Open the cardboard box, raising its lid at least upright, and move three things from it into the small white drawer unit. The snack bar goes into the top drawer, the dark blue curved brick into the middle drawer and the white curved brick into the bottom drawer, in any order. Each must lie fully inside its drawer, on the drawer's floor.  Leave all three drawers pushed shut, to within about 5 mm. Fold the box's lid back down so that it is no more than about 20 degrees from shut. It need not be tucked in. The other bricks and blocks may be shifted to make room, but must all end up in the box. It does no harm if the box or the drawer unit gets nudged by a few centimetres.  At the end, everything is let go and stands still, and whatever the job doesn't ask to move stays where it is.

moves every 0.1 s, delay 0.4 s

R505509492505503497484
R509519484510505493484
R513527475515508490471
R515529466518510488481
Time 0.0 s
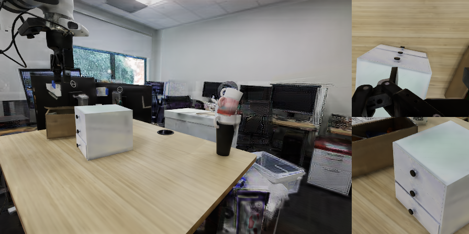C512 R401510401502600490424507564088e349432298

R515530462519510487469
R514528462518510487475
R511522468514508489484
R509520476510506492487
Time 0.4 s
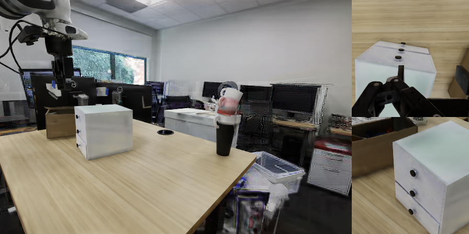C512 R404518399507600500427505568066e345433292

R509518485507504494494
R510516491505503496495
R510514494504503497500
R509511495503503497500
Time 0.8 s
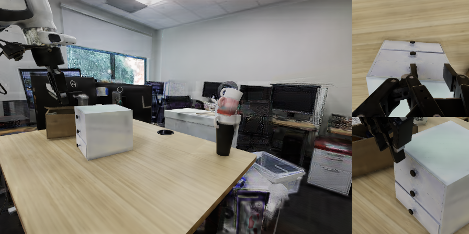C512 R407525392516598512432502574041e338437282

R509509496502503497500
R508508497502502498500
R508508497502502498500
R509508497502502498500
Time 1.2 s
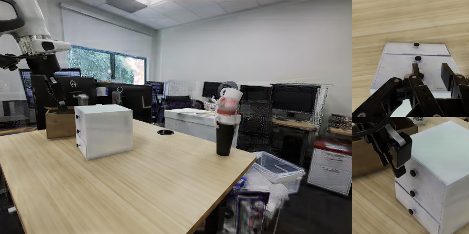C512 R408531390519597517434500575035e335439279

R508507497501502498500
R507504498
R507502498
R507500499
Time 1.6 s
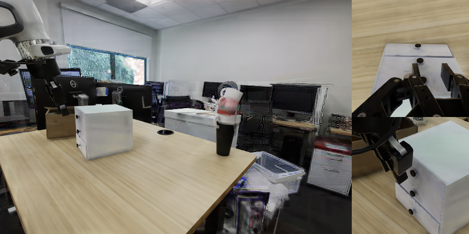C512 R409534389521596518435500576035e335439279

R506500499
R506500499
R506500499
R504500499
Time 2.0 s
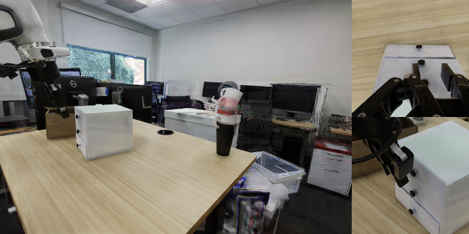C512 R409535389521596519435499576035e335439280

R502500499
hold
hold
hold
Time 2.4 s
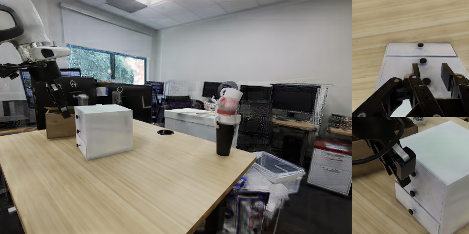C512 R411535389522596519436500577035e335439280

R503502503
R506504506
R509505507
R509506508
R509505509
R508504509
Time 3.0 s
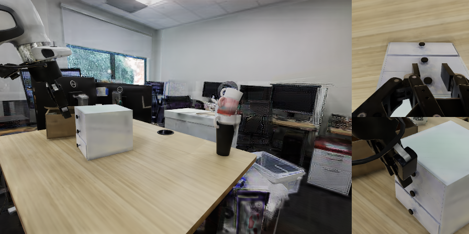C512 R411535389522596519436500577035e335439281

R509502510
R508501510
R506499508
R505498507
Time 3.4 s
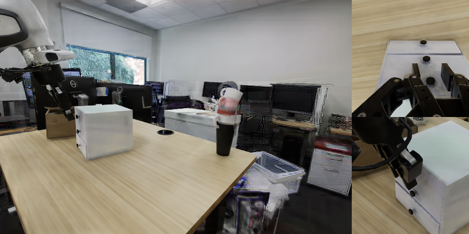C512 R413537390523595519436500577035e337437284

R503497505
R503496505
R502496504
R502496504
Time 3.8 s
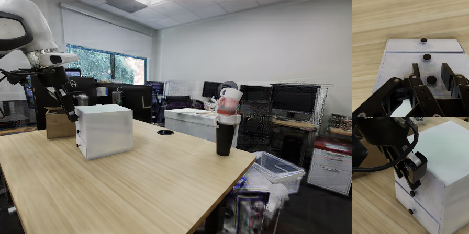C512 R415538391523596519436500577035e339436286

R502497503
R501499502
hold
hold
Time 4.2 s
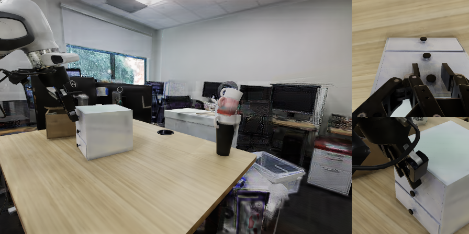C512 R415538392523595519436500577035e339436287

hold
R499500498
R499499497
R499499498
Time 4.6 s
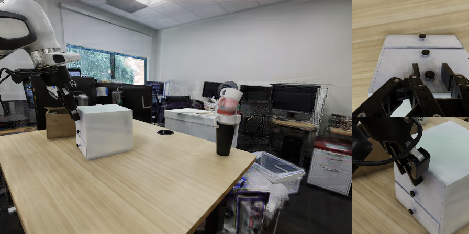C512 R416538393523596519436500577035e340435288

R500499498
hold
hold
R500499499500500500465
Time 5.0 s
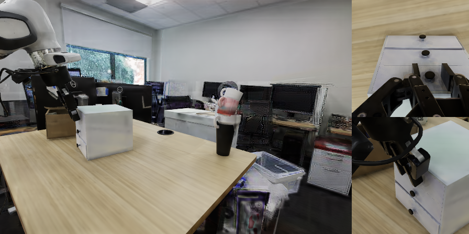C512 R416538393522596518436500577035e340435288

R500499499500500500465
R500499499500500500467
R500499499501500500476
R500499499501500500485
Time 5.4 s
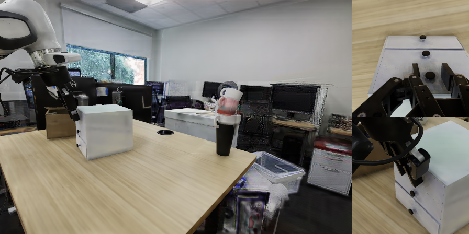C512 R416538393522596518436500577033e340435288

R499499499501500500486
R499499499501500500486
R499499499501500500486
hold
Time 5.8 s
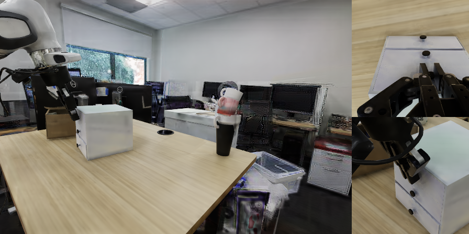C512 R416538393522596518436500577014e340435288

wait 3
R490499492499500501490
R481499485498500502490
R472499478497500504490
R465499475497500505490
R463500474497500505490
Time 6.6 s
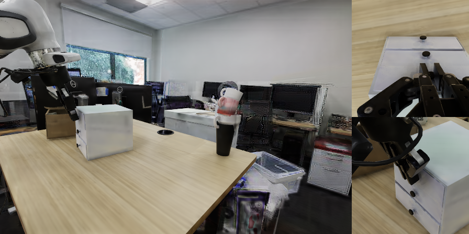C512 R415538392522596518436500577014e339436287

R465502476498500505490
R469503479498500505490
R476504486499500504490
R479504490499501504490
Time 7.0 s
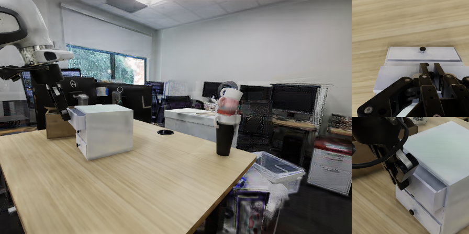C512 R410537387520597515436501577014e336438281

R481504492499501504490
R482504493498501504490
R483504494498501504490
R483504495498501504490
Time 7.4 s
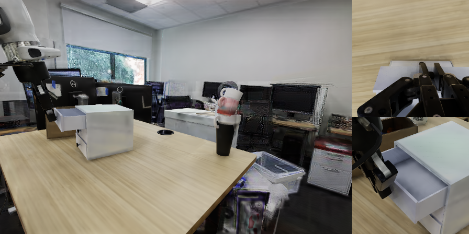C512 R404536381518597514435502576014e331443273

R483504495499501504490
R483504495499501504490
R485504496499501504490
R487504498499501503490
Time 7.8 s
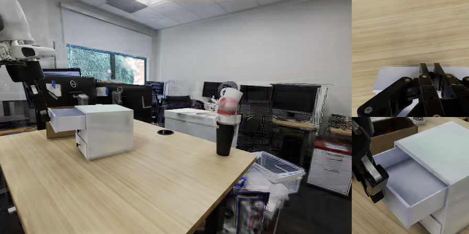C512 R401536378517598512435501576014e330446270

R489504500499501503490
R491504502500501503490
R491504502500501503490
R491503503500501503490
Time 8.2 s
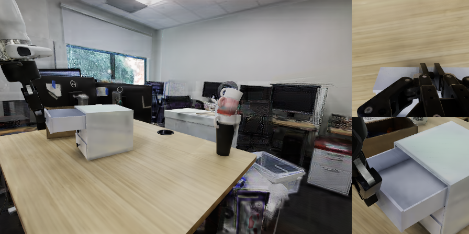C512 R399536376516598512435501576014e329447267

R492503503
R494502503
R497501503
R499500502
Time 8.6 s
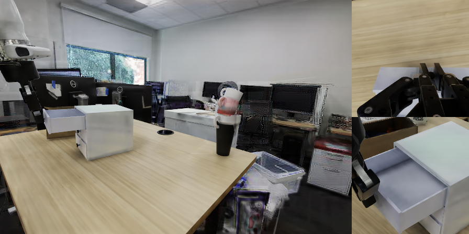C512 R398537376515598512435501576014e329448267

R501500502
R501500502
R502499502
R502499502
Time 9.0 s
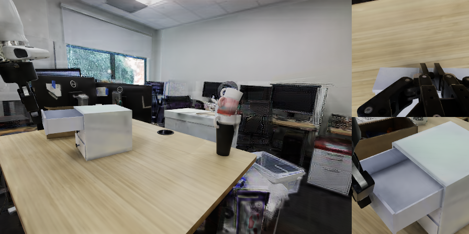C512 R396537376514598511435500576014e330448266

R502499502
R502499502
R502499502
R502499501
R502499501
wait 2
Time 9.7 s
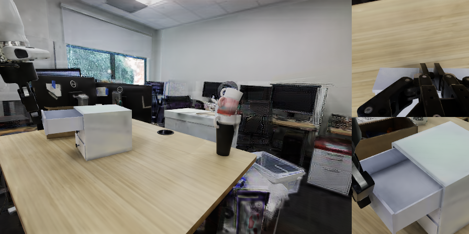C512 R396538376513599511436500577014e330447266

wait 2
R501499500500500499521
R501499500500500499521
R501499500500500499521
R501501499499500499513
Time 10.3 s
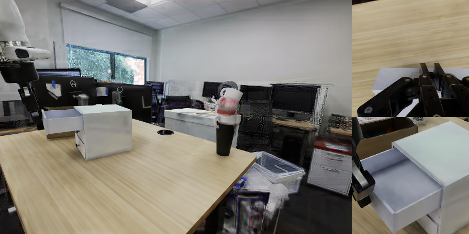C512 R396538377513599511436499577014e330447267

R500503498499500499505
R500503497
R500503497
R500503498
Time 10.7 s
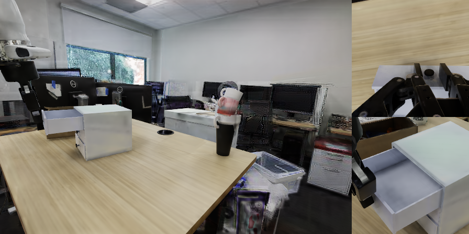C512 R396537377513598512436499576035e330447267

R500503498
R501503497
R501502497
R502501498
R491481496502501501500
R480461493504502503500
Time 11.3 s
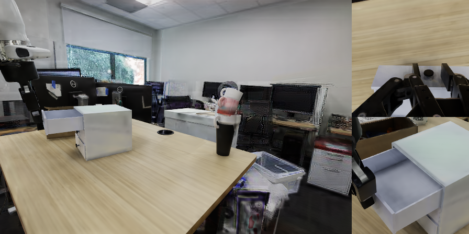C512 R396537377513598511435500576035e330447267

R472444506509503506500
R466432521514504510500
R465445535516503512500
R468463541514503513500
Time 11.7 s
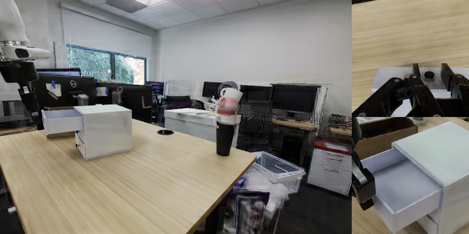C512 R395536376513599511436500577035e330448265

R472479545512502513500
R479489537509501511500
R482494542508501511508
R482497546509502511508
